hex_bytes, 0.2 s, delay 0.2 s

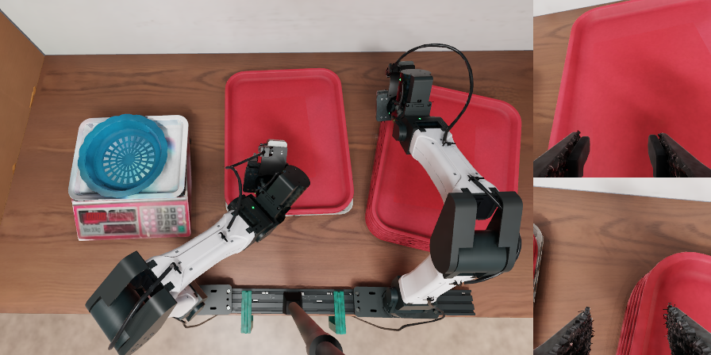R 307 761 469, 12 66 74, 99 -17 -1, 41. L -22 755 294, -8 53 85, 98 20 -2, 35. Camera 916, -2 95 31, 100 2 0

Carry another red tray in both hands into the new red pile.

8746AB8328288027D28737DB6D483A8397E57ED987
